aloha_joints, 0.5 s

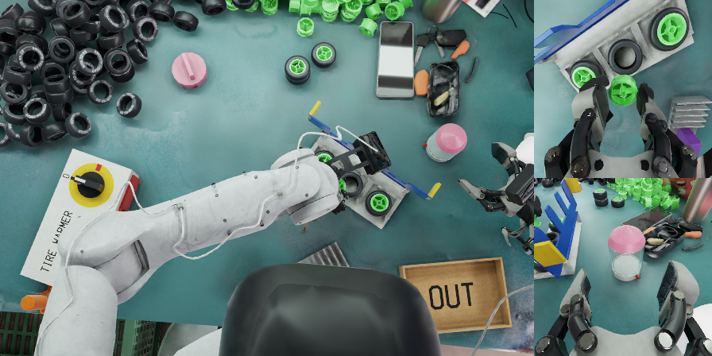R joints -24 -39 -47 -48 -23 -25 -72, 433 -343 81, 64 75 -17, 76 -65 0, 88. L joints 38 -83 -15 -80 46 6 -66, 371 -84 70, 17 -29 -94, -87 -50 0, 31. Camera 167 31 1299, 17 1 -99, 7 -100 0
[0.663, -1.447, -0.258, -1.392, 0.802, 0.107, -1.155, 0.26, -0.420, -0.673, -0.815, -0.842, -0.405, -0.438, -1.250, 0.73]

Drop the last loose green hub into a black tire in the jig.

[0.649, -1.518, -0.257, -1.292, 0.803, 0.088, -1.133, 0.00, -0.420, -0.673, -0.815, -0.842, -0.405, -0.438, -1.250, 0.74]
